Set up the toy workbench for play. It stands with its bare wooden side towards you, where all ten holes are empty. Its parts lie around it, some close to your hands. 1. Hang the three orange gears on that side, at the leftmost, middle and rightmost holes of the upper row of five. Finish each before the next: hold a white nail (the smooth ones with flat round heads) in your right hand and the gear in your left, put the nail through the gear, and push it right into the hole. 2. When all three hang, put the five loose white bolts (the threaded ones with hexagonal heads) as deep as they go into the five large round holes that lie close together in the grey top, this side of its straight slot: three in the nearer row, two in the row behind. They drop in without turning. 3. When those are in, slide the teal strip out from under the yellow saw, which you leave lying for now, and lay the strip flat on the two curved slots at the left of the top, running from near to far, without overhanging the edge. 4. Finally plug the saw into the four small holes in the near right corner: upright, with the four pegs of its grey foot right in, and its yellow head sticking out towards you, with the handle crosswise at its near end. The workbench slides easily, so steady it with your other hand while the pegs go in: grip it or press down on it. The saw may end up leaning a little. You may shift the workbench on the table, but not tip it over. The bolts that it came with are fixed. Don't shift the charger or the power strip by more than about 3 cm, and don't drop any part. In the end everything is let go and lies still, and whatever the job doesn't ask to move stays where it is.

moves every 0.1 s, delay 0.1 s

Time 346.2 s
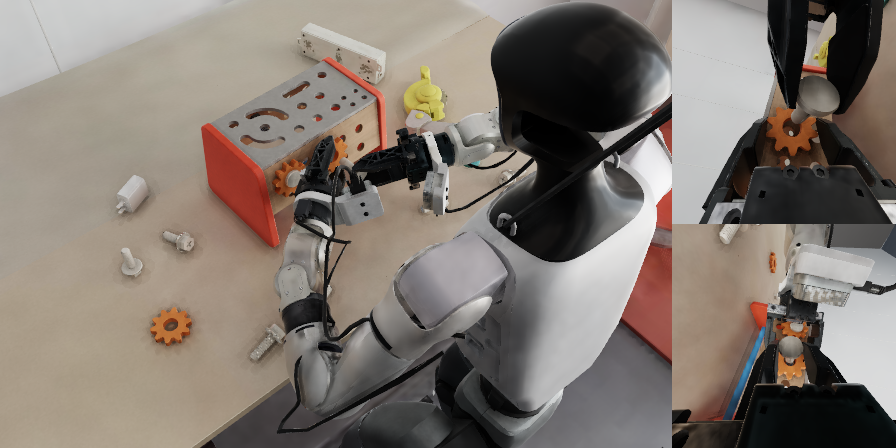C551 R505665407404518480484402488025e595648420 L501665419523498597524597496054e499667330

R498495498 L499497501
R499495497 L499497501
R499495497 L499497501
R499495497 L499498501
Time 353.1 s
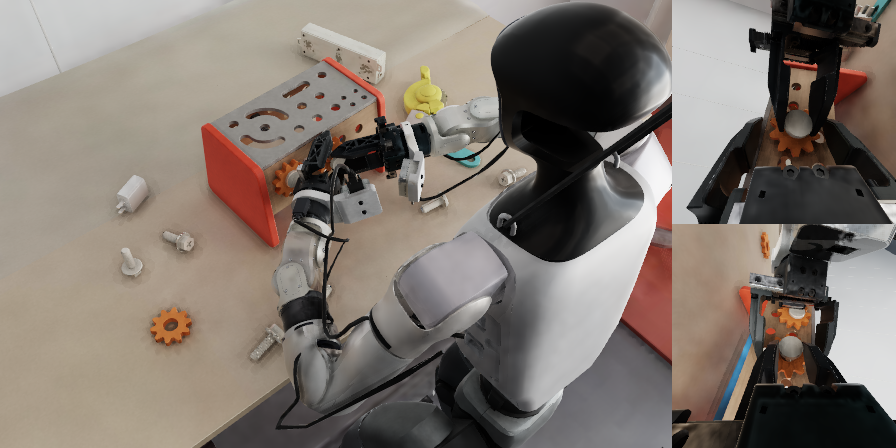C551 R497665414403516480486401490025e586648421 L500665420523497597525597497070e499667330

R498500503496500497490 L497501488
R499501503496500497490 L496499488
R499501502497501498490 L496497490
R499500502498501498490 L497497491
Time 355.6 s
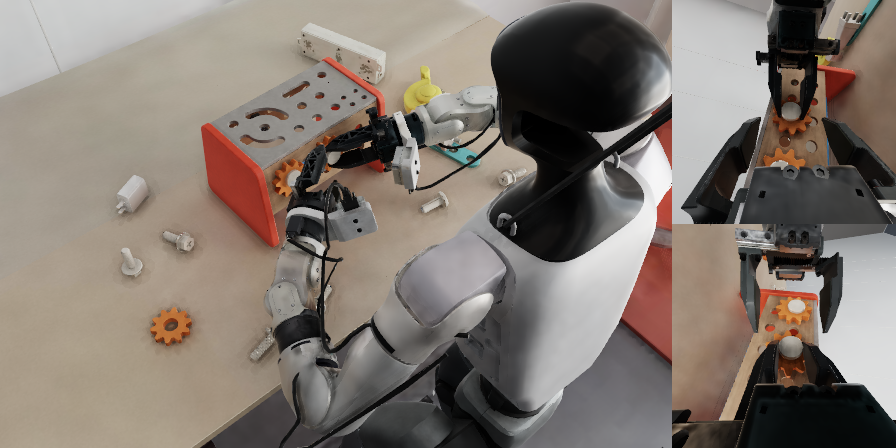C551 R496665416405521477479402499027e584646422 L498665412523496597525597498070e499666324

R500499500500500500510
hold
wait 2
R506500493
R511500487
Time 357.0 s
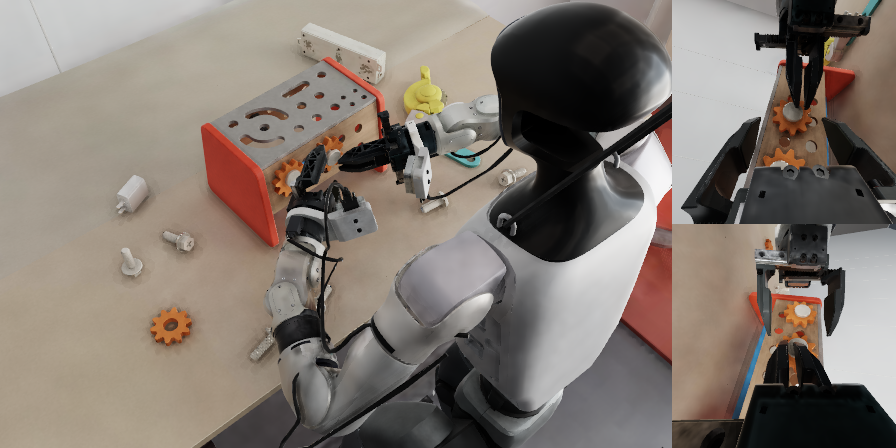C551 R500667414405521479478402498006e588647421 L498665412523497597525597497070e499666324

R497495501
R496495501
R496495502
R496495502
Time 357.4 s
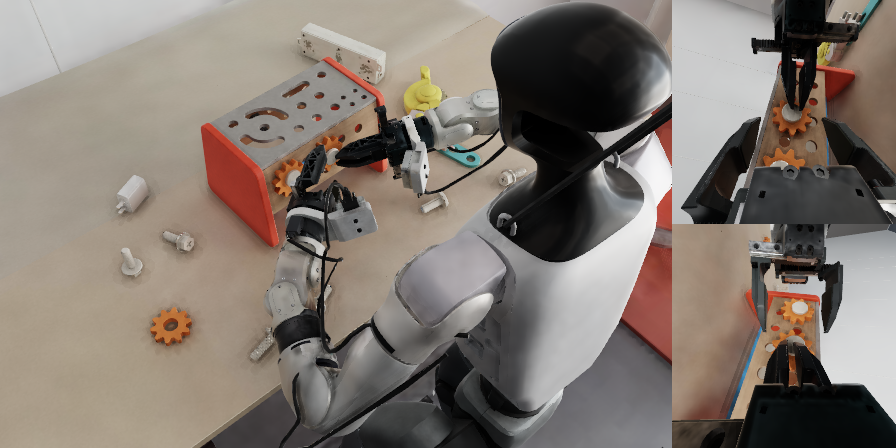C551 R499666416405521479479402498006e587646422 L498665412523497597525597497070e499666324

R496495502
R497496501
R498497501
R499498500
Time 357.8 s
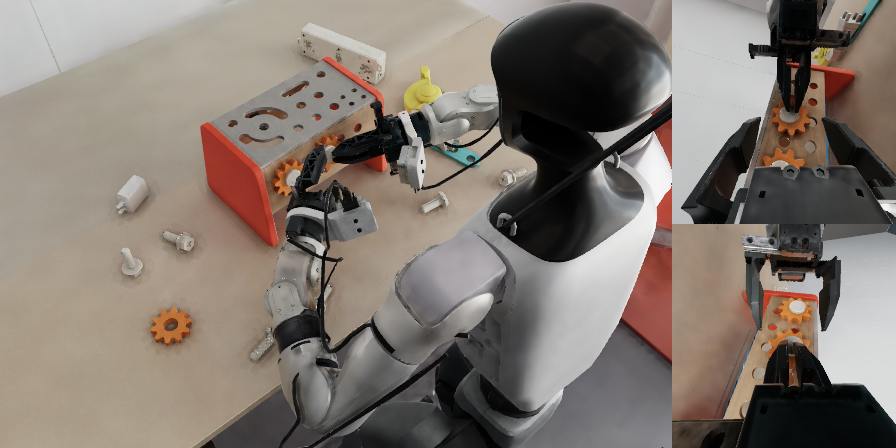C551 R498665416405522478478402498006e586646422 L498665412523497597525597497070e499665323

R500498500
R500497500
R500497500
R500497500
R500498500
R500498500
R499498500
R500498500
R500498500
R500498500
R513497495503498500506 L501501485499498497500
R527496489506495500506 L501501471498496494500
R532496484507493499500 L501497467499495493500
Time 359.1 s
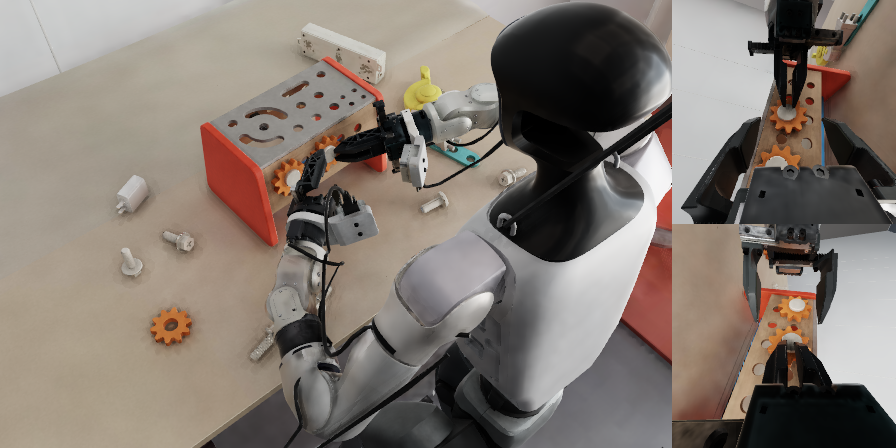C551 R502664417405523479478403495011e588645422 L498667407521499598528596495071e500665320

R525501485510488498512 L491495475501492490500
R520504490513485497512 L481498481500489486500
R519510496516483496516 L473503483499487483500
R520515499517484495511 L471505483498487481500
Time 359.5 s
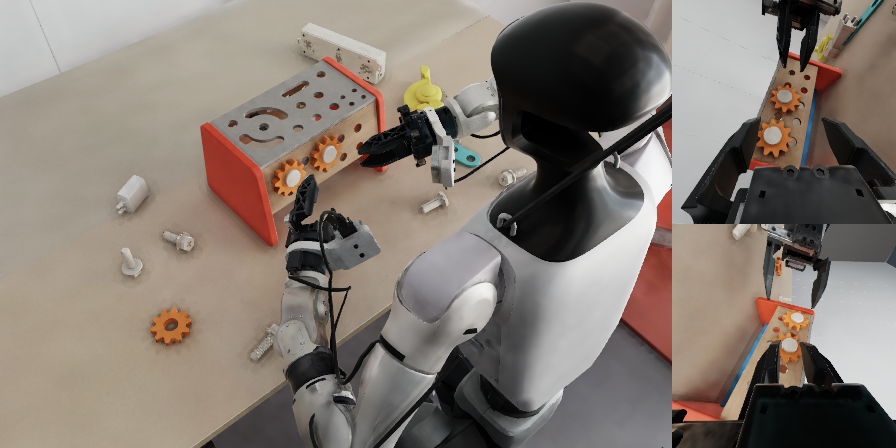C551 R509664414409528469478405478026e593641423 L494667399509498600543590497071e505663311

R520517500518484494512 L471507483498486481500
R520517501518484493507 L470510482496486481500
R520516501518484493507 L470510482496486481500
R521517502517484493500 L471509482497486481500
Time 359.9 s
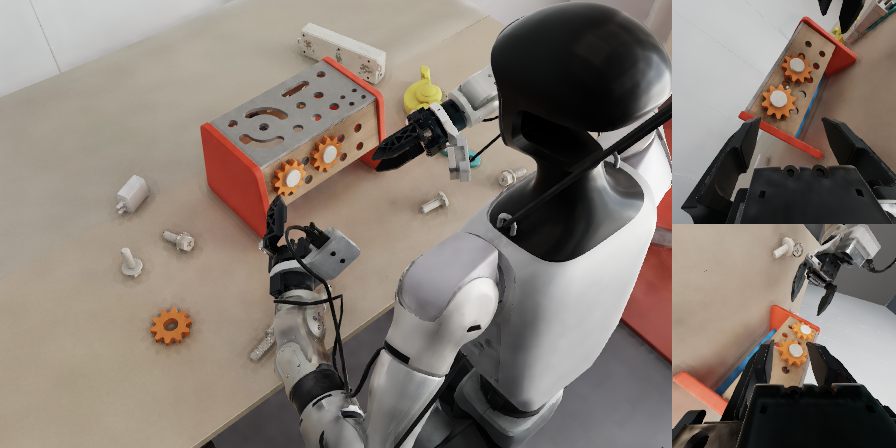C551 R514667413418540459481413454039e592637423 L484670393493502600562578503071e507661307

R522517502518484493500 L471509482497486481500
R522517503518484493500 L471509482496486481500
R522516504518485493500 L471509482496487481500
R521516503518484493500 L471510481496486481500
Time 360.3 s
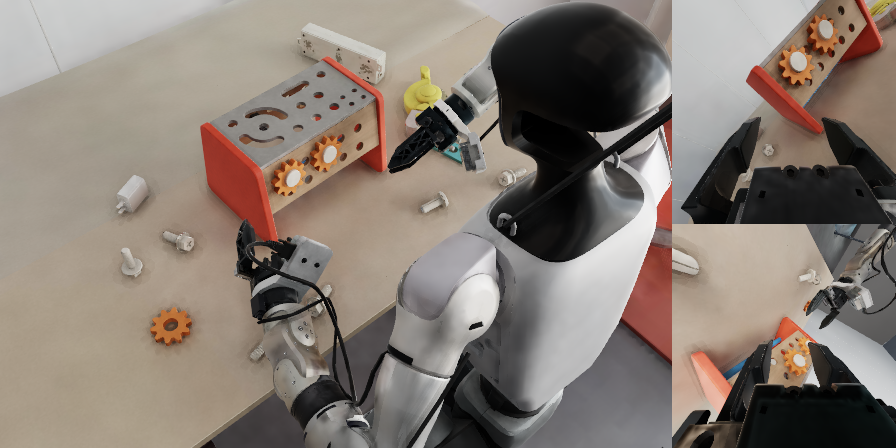C551 R520671414428553455488426434041e591634424 L475673386478510597577563512071e509659304

R521516503518484493500 L471510481496486481500
R521517503518484493500 L471511480496486481500
R522517504518485493500 L472510481496486481500
R522516503518485493500 L472511480496486481500
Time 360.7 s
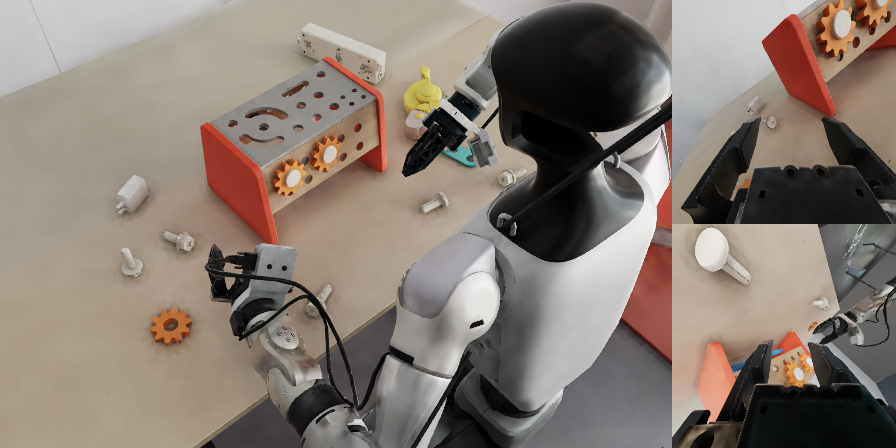C551 R526675415439566455498443418041e592631424 L465677380466520592587544523071e509657303

R521515504519485493500 L471511479496486481500
R521514504519484493500 L471511479496486481500
R521515505519484493500 L470512478495486481500
R521515505519484493500 L470511479495486481500
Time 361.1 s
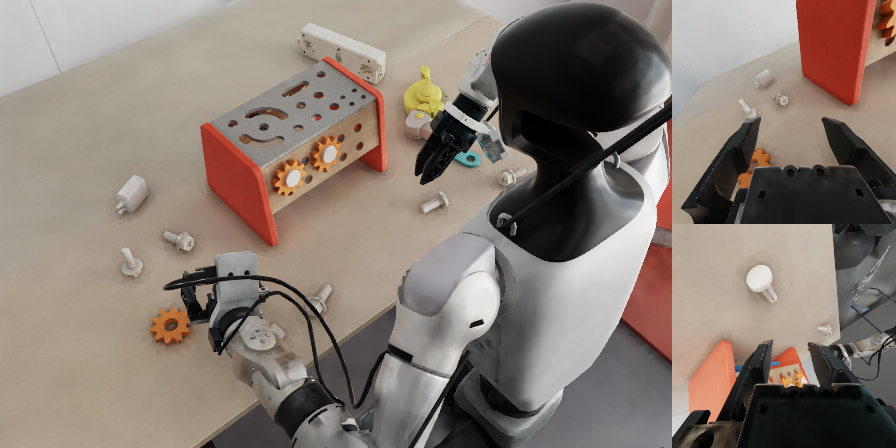C551 R532679416451578461512461409041e593628424 L456680374458533585590524535071e507656303

R521515505518485494500 L470511478495485481500
R520513506517486494500 L472511478496486482500
R515511505512490495500e502488499 L479508483497490488500
R513509504511491496500e500487499 L482507485497491490500
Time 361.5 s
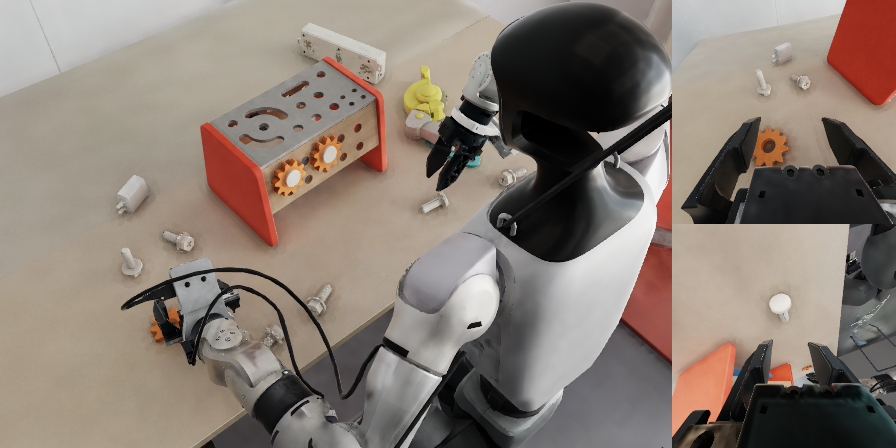C551 R537682417460586469527478406041e594626424 L448683368454545577587508548071e503654304

R514511504510493495500 L483505487497492491500
R515512502508494495500 L483505487497492491500
R512510504508495496500 L485504488498493493500
R511508504506496496500 L489503489498494495500
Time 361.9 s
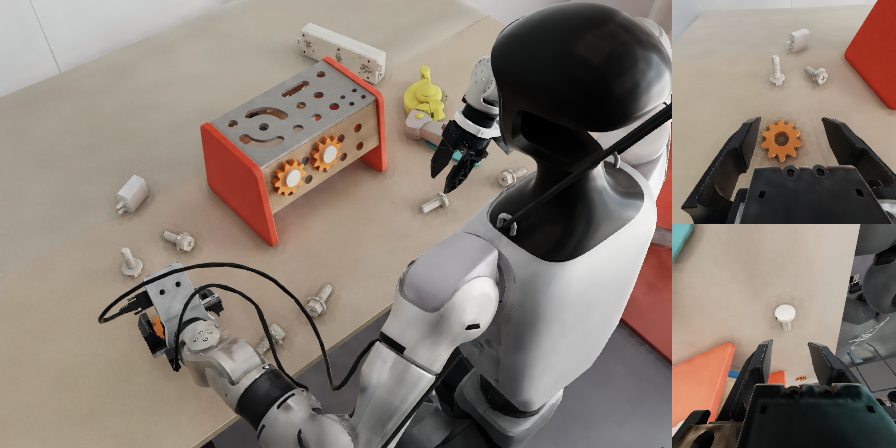C551 R540683417464589474534486407041e594622423 L444685366454551573584500554071e500653305

R512509503506495496500 L492501492498496498500
R512510504508495496500 L494500495
R514511504509494495500 L495499496
R515512504509494495500 L495498496
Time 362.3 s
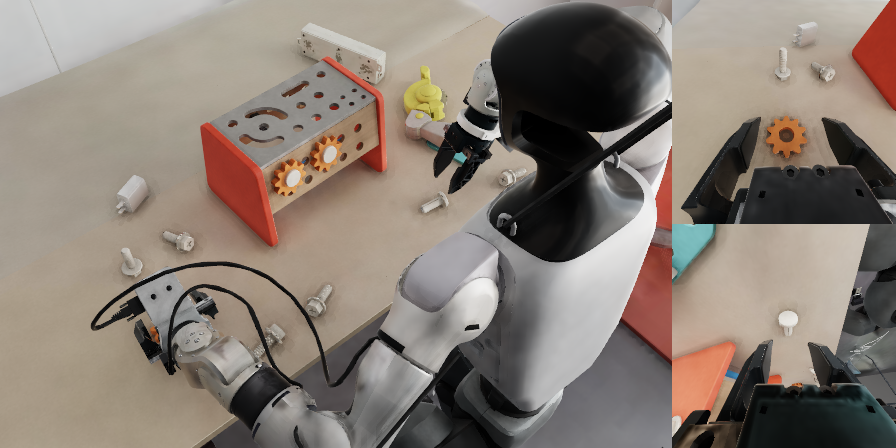C551 R542684418467592480541495409041e593617423 L443686364454554571583497556071e499652306

R513511503506495495500 L496499496
R511510501503498496500 L496499496
R509508502501499497500 L495499496
R506505503 L495499496
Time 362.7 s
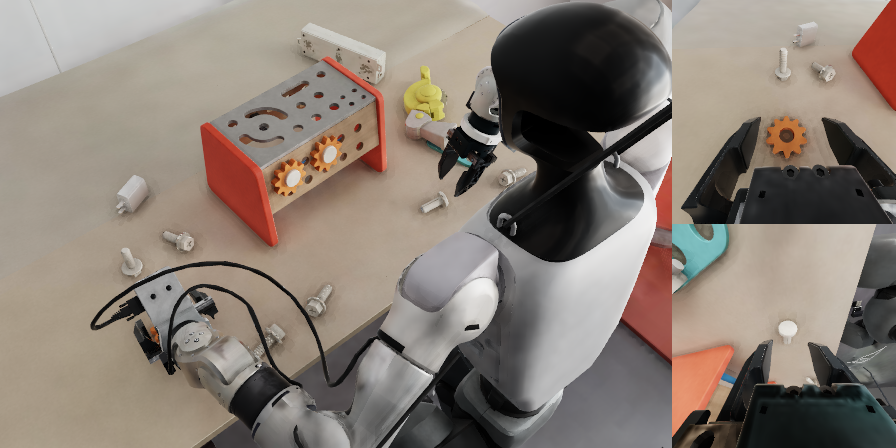C551 R544686418470594483545498411041e592614422 L443686364454554571583497556071e499652306

R506504503 L496499496
R505504503 L496498497
R505504503 L496498497
R505504503 L496498497
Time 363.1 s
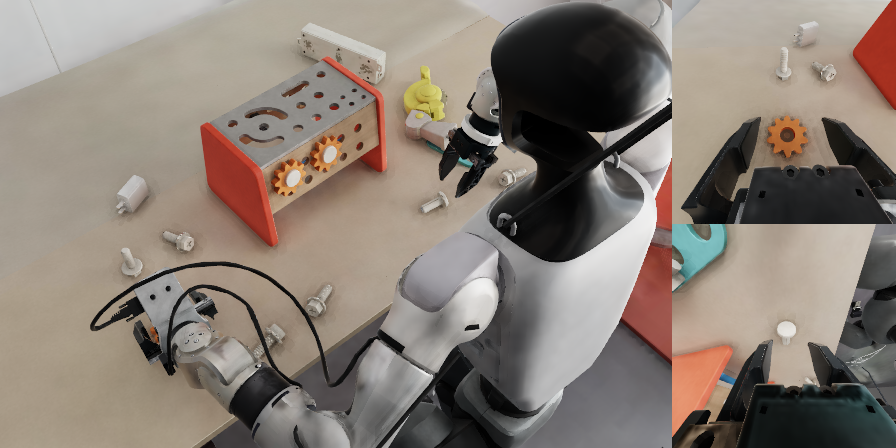C551 R544686418470594482545498411041e592614422 L443686364454554570583497556071e499652306

R505504503 L496498497
R505504503 L496498497
R505504503 L496498497
R504503503 L496498497
R503502502 L496498497
R502502502 L497499497
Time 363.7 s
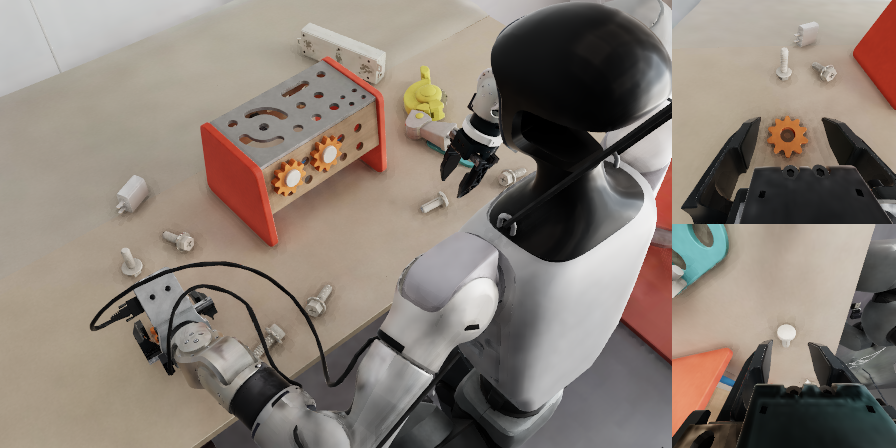C551 R545686418471594483545498411041e591614422 L443686364454554570583497556071e499652306

R501501501 L497499498
L497499497
L497499497
L497499498
L497499498
L497499497
L497499498
L497499498
R497507501 L497506498
R495511500 L497511499
R493512501 L498514499500500501500
R494507501e488497501 L499512498
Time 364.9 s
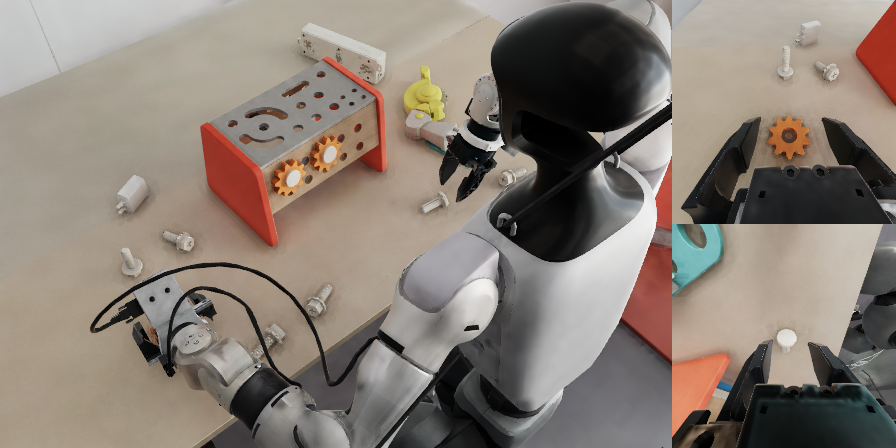C551 R545690418472595483545497411041e589615423 L442688364453553570582497557071e500653307

R494506501e487495500 L499510498
R497507499 L498509499
R499509499 L498510499
R498508499 L499510498
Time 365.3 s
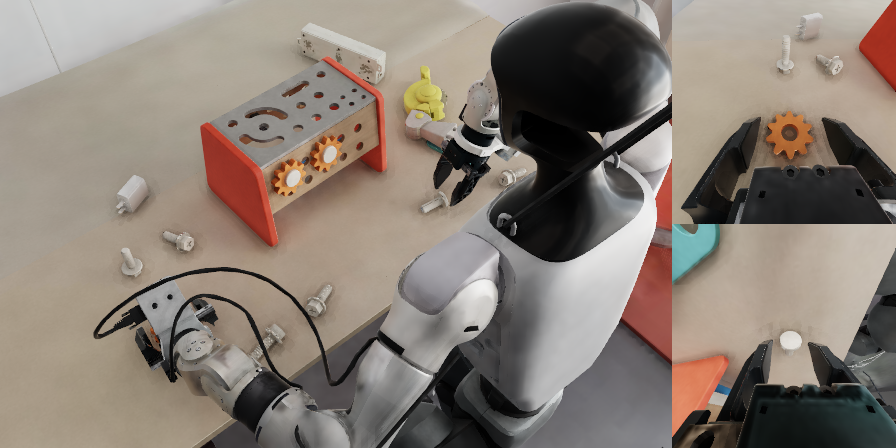C551 R543692418472594483546498411041e586615423 L442691364453553571582497557071e500655307

R497508499 L499510498
R498506499e489496499 L499508498
R498502500e491494499 L499505499
L499503498
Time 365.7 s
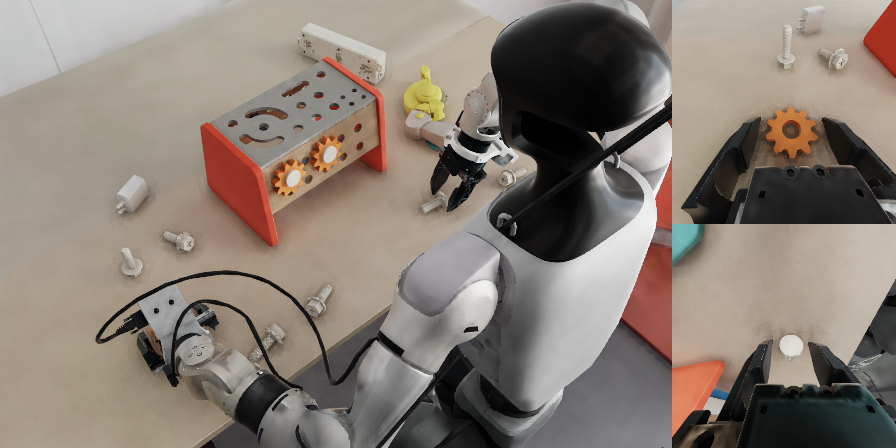C551 R542694418472594483547498411041e584616423 L442693364453553571582497557071e500656308

R502501501500503500469 L499501499499500501469
R501500501500502500469 L499501499499500501469
R501500500500501500480 L499501499499500500481
R501500499500501500485 L500501499499500500487
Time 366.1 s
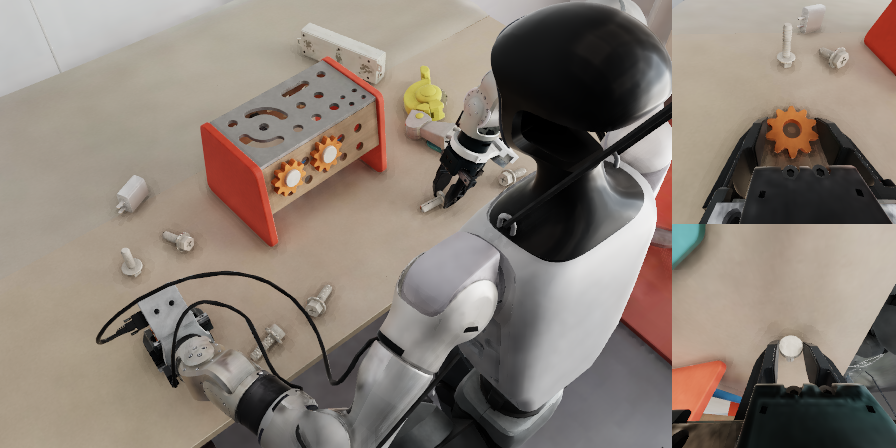C551 R542694418471594484545499411025e583615423 L442693364453553571582498557053e500656308

R501500499499501500485 L500501499499500500487
R501500499499501500485 L499501499499500501487
hold
hold
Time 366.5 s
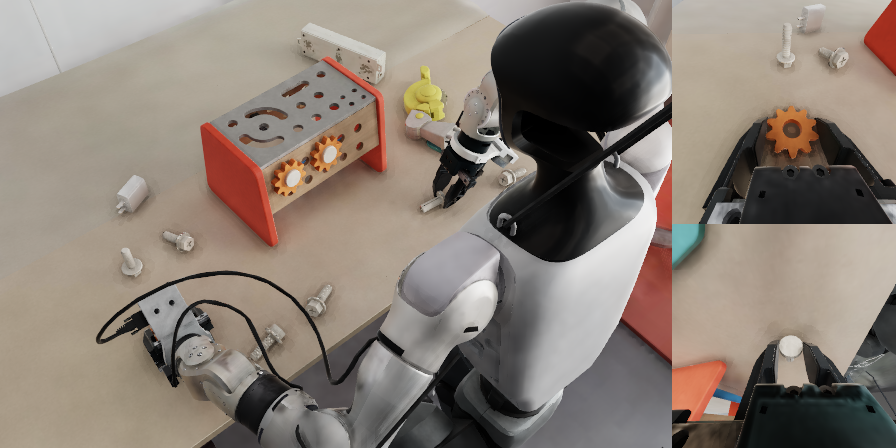C551 R542694418471594484544499410025e583615423 L442693364453553570583498556053e500656308

hold
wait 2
R500484498496503500490 L508484504501503504490
R499467496493506501490 L516467509502506508490
R498465494489509502490 L526464518503510514490
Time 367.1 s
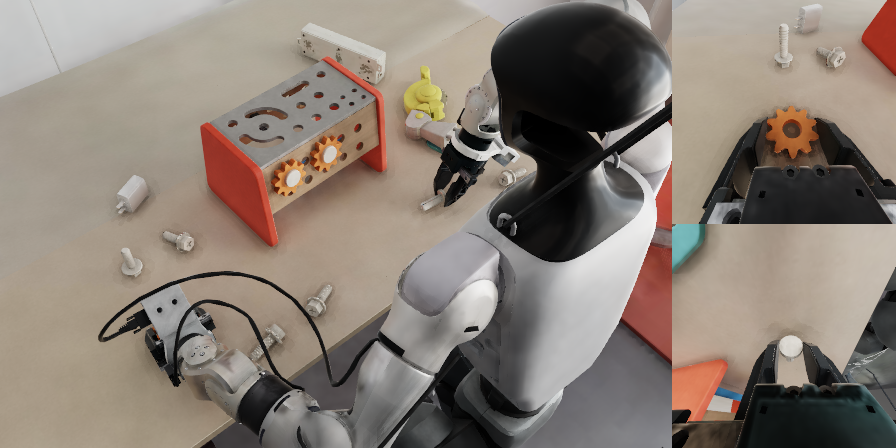C551 R542689418470594482541496409025e584613422 L445691364454553571584501554053e502656307

R497473490486510502490 L530469525505512517490
R497485492490507502490 L522483518505509513490
R495486496490508503490 L523487518504509513490
R495485495489509503490 L527489519504510515490
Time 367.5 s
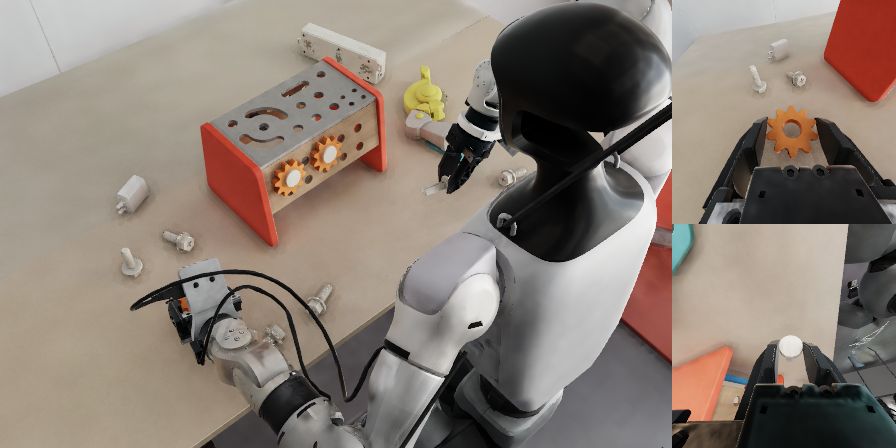C551 R542683416467590474532485407025e588610421 L452684370455543578589512545053e505655303

R495488497491508502490 L524491515503508512490
R495487497491508503490 L525490516503509513490
R494486496489510503490 L529490519504510515490
R495488497491508503490 L524492515503509511490
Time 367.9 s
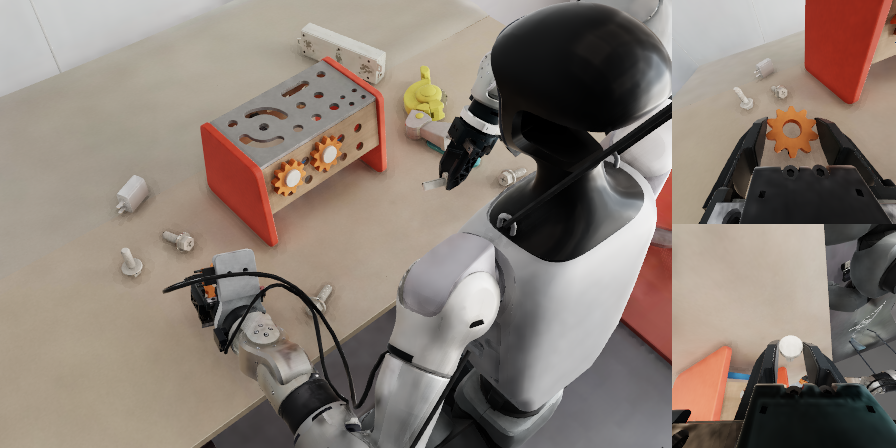C551 R541679414462586466523474406025e590609421 L460681376457534584590524536053e508657302

R494488497490508503490 L526492517503509512490
R493487497489509504490 L530491519503511514490
R494489498491508503490 L525493515503509511490
R494490497490508503490 L527492517504510512490
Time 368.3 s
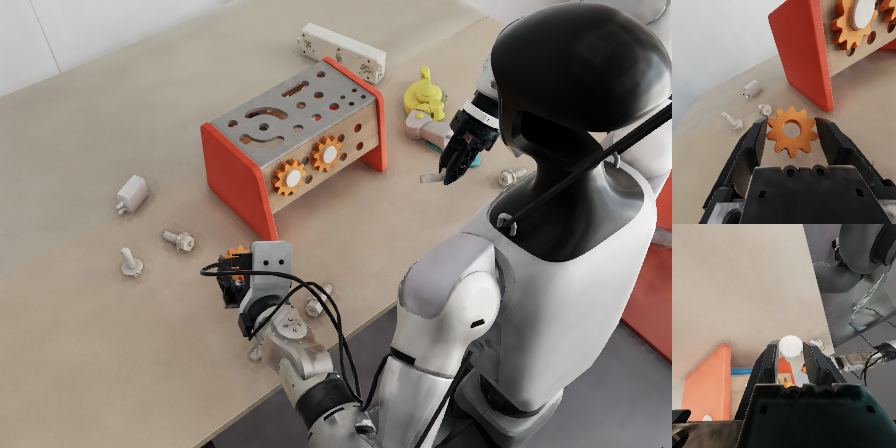C551 R539675413454580460513461409025e592609420 L470678382464524590589539526053e510658303

R493489497488510503490 L530490520504510514490
R494490498491508503490 L525492517503508511490
R493490498490509503490 L526492519503509512490
R493490498489510504490 L529491522504511513490
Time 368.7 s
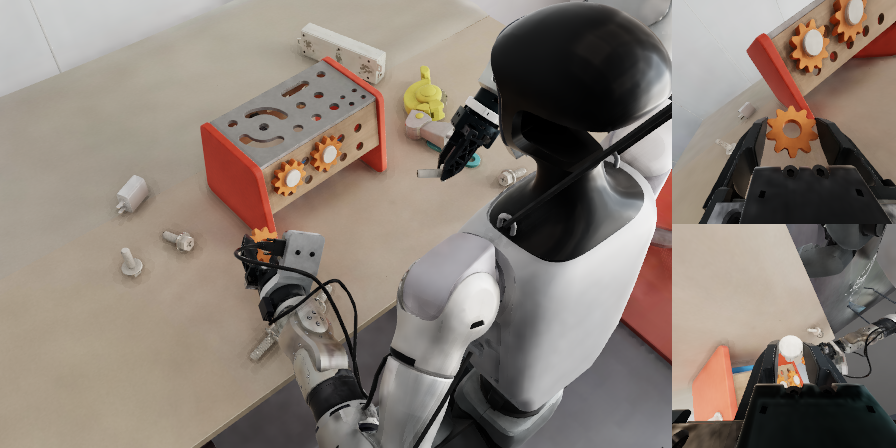C551 R538672412449574456505451413025e593610420 L477676388469517594584551519053e510660304

R493491499491508504490 L525493518504509510490
R493491499490508504490 L527493518503510511490
R491490499488510504490 L530492522504511513490
R493492500491508503490 L525493518503509511490
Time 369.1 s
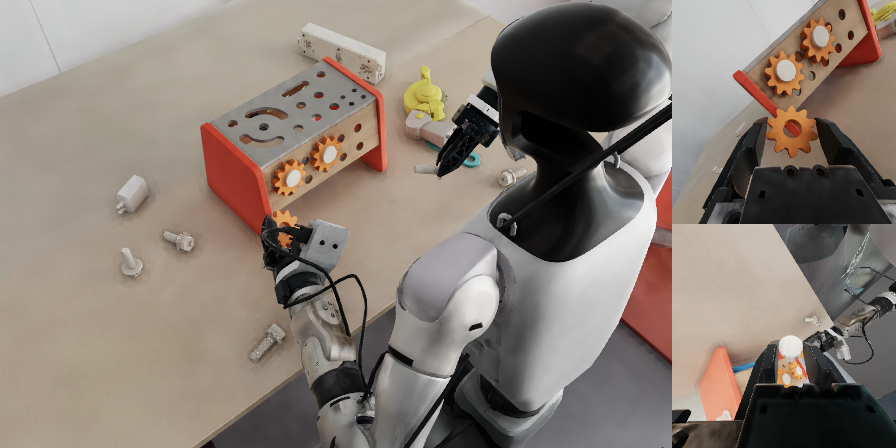C551 R536670411441566453497440420025e594611420 L485673395479509597577563511053e509663307

R492492500490509504490 L526493519503509511490
R491491500489510505490 L528493522503510513490
R492492501491508504490 L523494518503508510490
R490492502491509505490 L524496519502509510490
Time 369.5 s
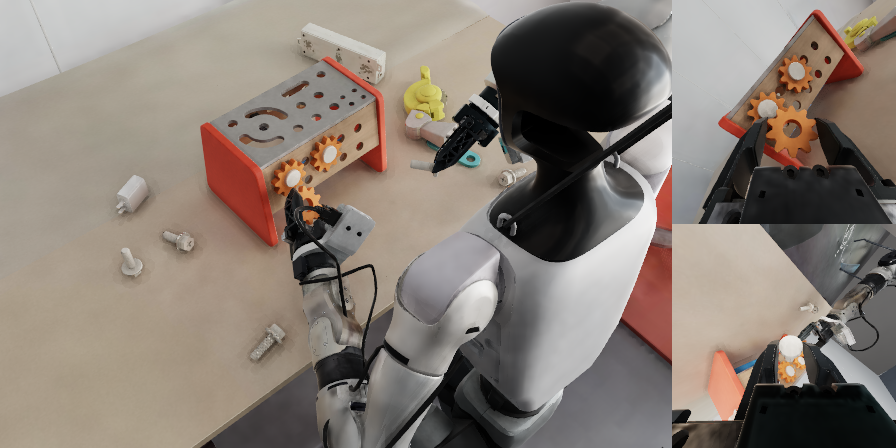C551 R534668411434558453491431428025e595612420 L493670403489503599567574506053e507665312

R489493502489510505490 L526495523503510512490
R490493501491508504490 L522495519502508510490
R489493503491509505490 L524498519501509510490
R488493503489510505490 L527496523502511512490
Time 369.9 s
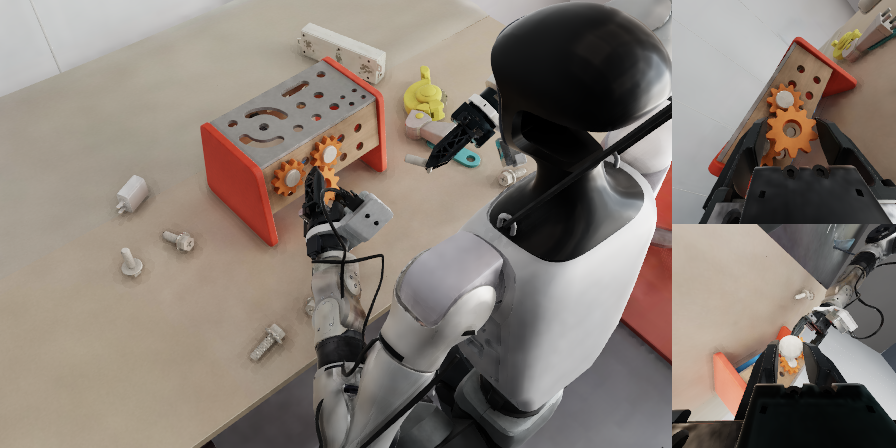C551 R532667412428551454486424437025e595614421 L499668409498500600557582501053e505667318

R490494502491508504490 L523495520502509510490
R489493503491509505490 L525498520502509511490
R488494503489510506490 L527495523503511513490
R489495502491508505490 L523495520502509510490
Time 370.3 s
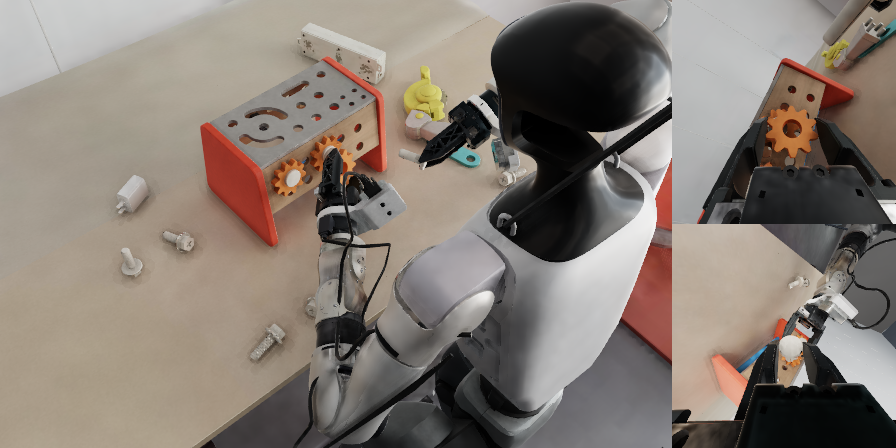C551 R529666413420542457483416449025e595615421 L506665418509496599543590499053e503669325

R488494503491508505490 L524497519501510510490
R488494504491509505490 L525496521502510511490
R489495503492509505490 L523495520503509510490
R488495503492508505490 L514499519501507507490
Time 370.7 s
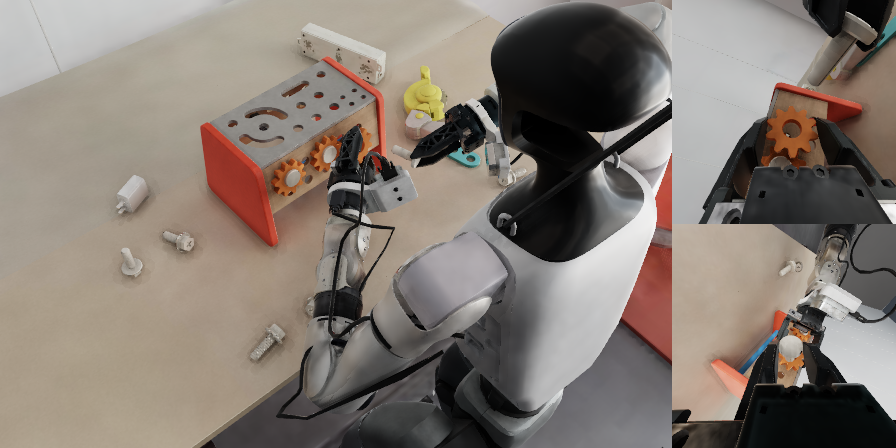C551 R526665415414535462481410460025e595617422 L512664425520496598530595498053e500669334

R489496502491508505490 L506500518501505505490
R489496503491508504490 L502500519501505504490
R491495502494506504490 L503500512501503501490
R490495502493506505490 L503499506
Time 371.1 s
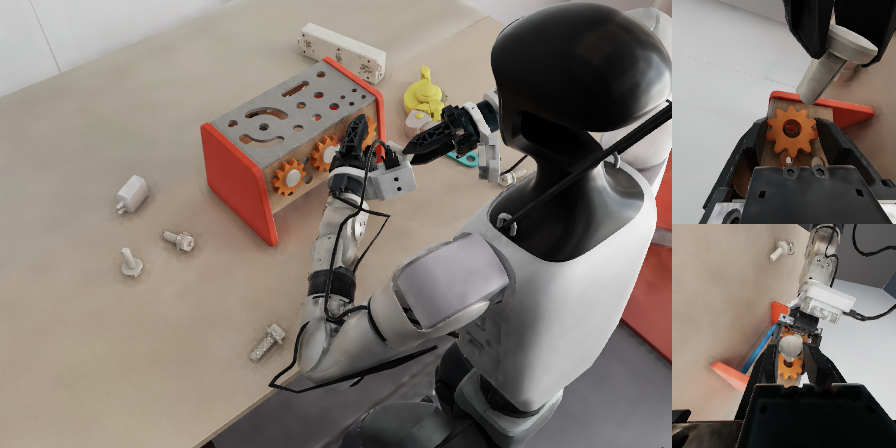C551 R523665416410529468481407470025e595619423 L512665431524498597524597496053e499668339

R490496502492507505490 L505497502
R489495502491508505490 L505496502
R488495503491508505490 L505495501
R489495502491508505490 L505495501
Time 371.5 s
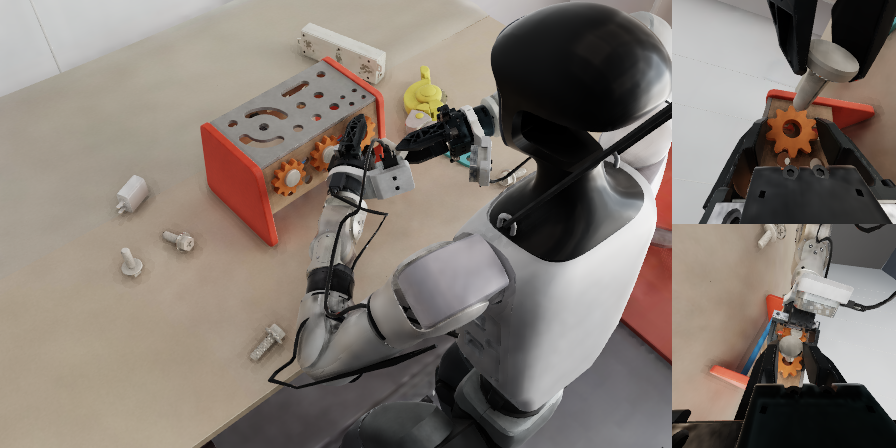C551 R521665417406523474482404480025e594621423 L512665431524498597524597496053e499668340

R489496503492508505490 L505494501
R491495502494506505490 L505494501
R493495500496503503490 L505494501
R495495499498501502490 L504495501
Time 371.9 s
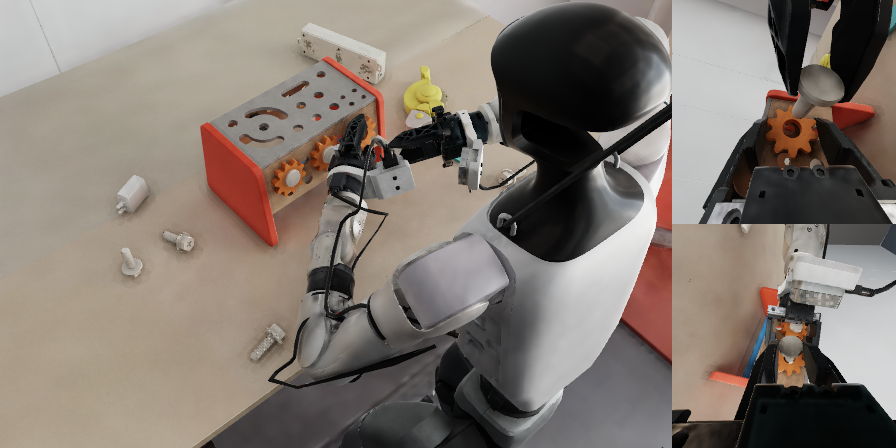C551 R518665419404518480484402489025e593623424 L512665431525497597525597496053e499668340

R497496498 L503497501
R497496498 L502498501
R497496497 L501498500
R498497498
R498496498
R498496498
R498497498
R497497498
R498496498
R498497498
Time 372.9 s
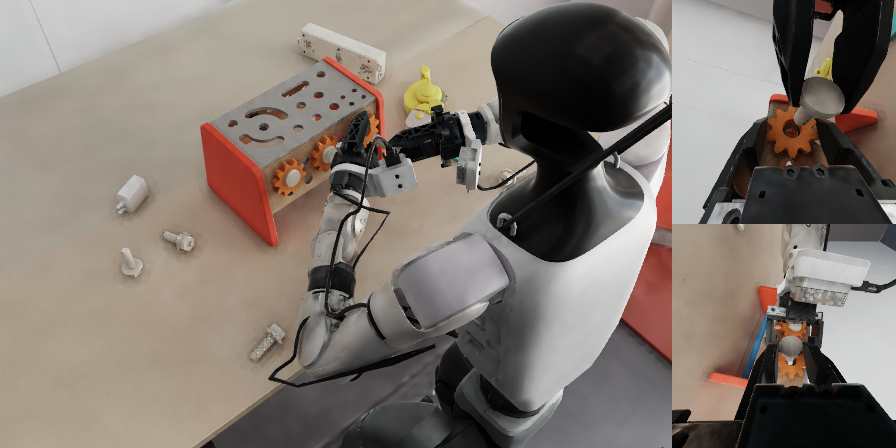C551 R518665419403517481484402490025e593623424 L513664431525496597525597497053e499668341

R498497498
R497496499
R496496500
R496496501
R495496502500499500490
R496496501
R496496500
R497496499
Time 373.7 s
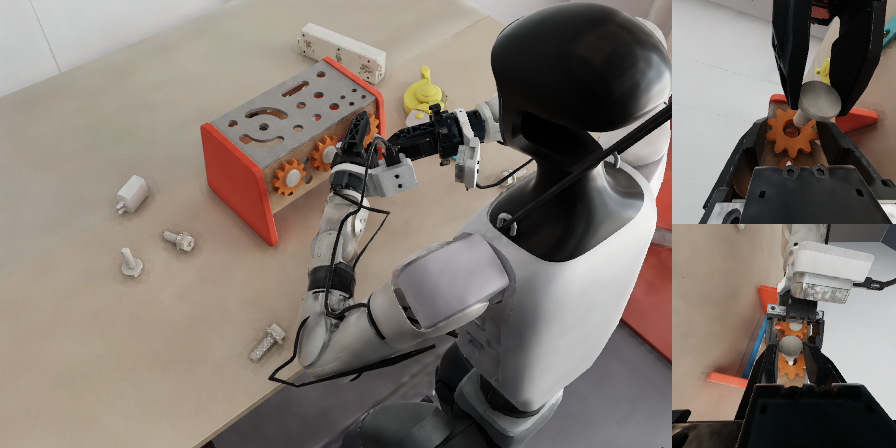C551 R518665419404518480483402490025e592623424 L513664431525496597525597497053e499668341

R497496499
R497496499
R497496499
R497496499
R497496499
R497496499
R498496499
R498498499
R499499500
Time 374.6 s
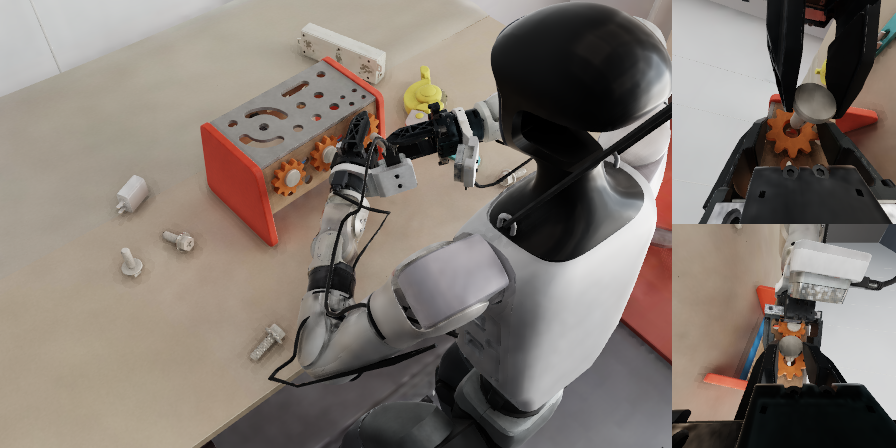C551 R517664419404518480484402489025e592623424 L513664431525496597525597497053e499668341

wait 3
R499499501
R498499503
R497499505
R496499505
R495499506
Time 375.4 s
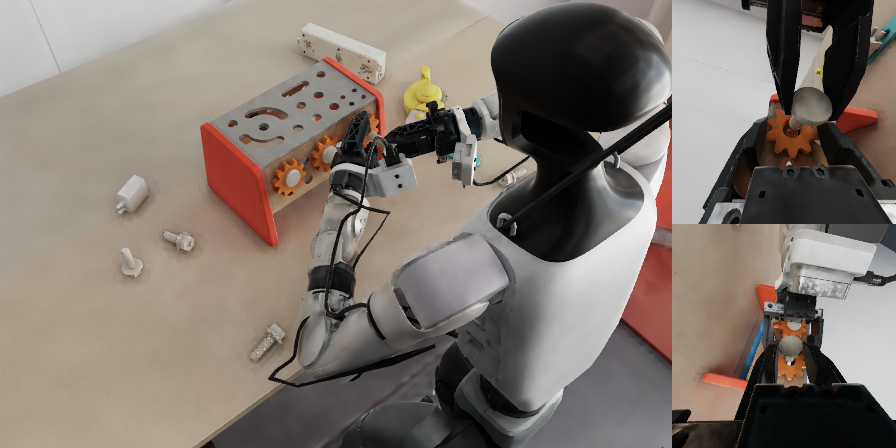C551 R516664420404518480484402490025e591623424 L513664431525496597525597497053e499668341

R495498506
R495498507
R495498507
R494498507
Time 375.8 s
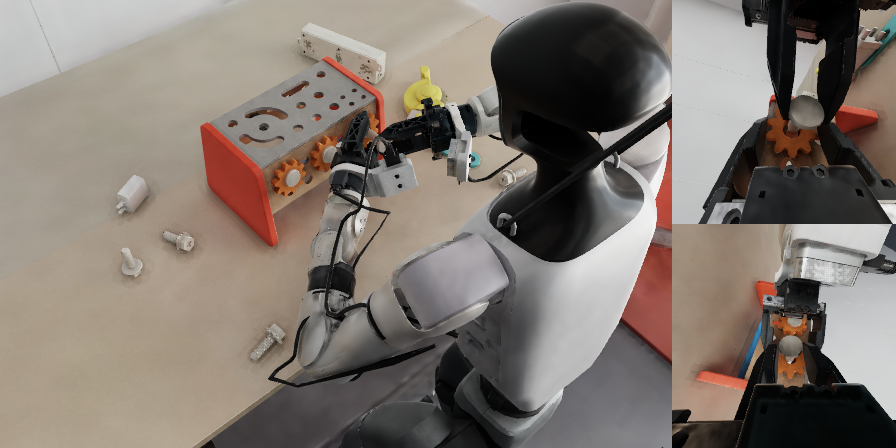C551 R514664422404518480484402490025e589624424 L513664431525496597525597497053e499668341

R494499507
R496498505
R499498503
hold
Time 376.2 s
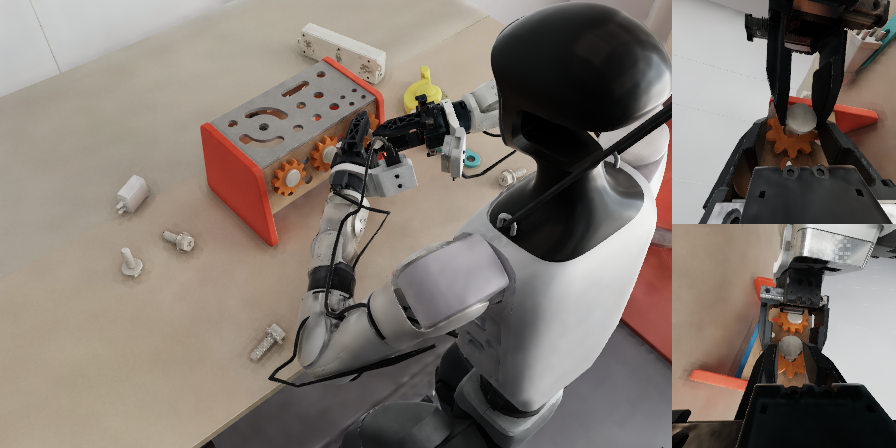C551 R513664424404518479484402490025e588624425 L513664431525496597525597497053e499668341

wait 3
R499499502 L500501501
R498500503
R498501503
R497501503
